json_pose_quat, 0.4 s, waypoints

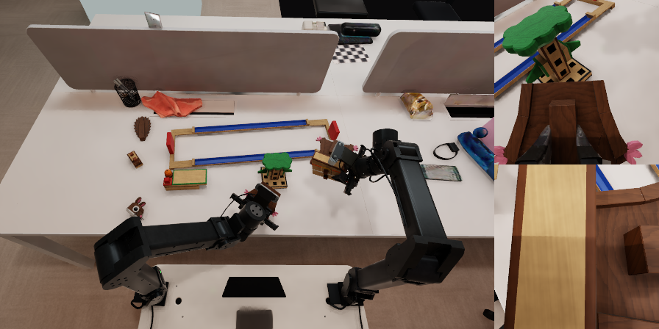R 335 -266 186, 32 43 -84, 88 -46 9, 31. L 269 -28 114, 75 -43 -51, -57 -80 -17, 22. Camera -93 41 915, 53 -2 -85, 0 -100 2
{"right": {"position": [0.335, -0.266, 0.186], "rotation": [0.104, -0.815, -0.508, -0.259], "gripper": 0.031}, "left": {"position": [0.269, -0.028, 0.114], "rotation": [0.079, 0.814, -0.304, 0.488], "gripper": 0.022}}

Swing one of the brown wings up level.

{"right": {"position": [0.340, -0.216, 0.201], "rotation": [0.276, -0.774, -0.486, -0.298], "gripper": 0.000}, "left": {"position": [0.269, -0.068, 0.174], "rotation": [0.082, 0.709, -0.292, 0.637], "gripper": 0.000}}
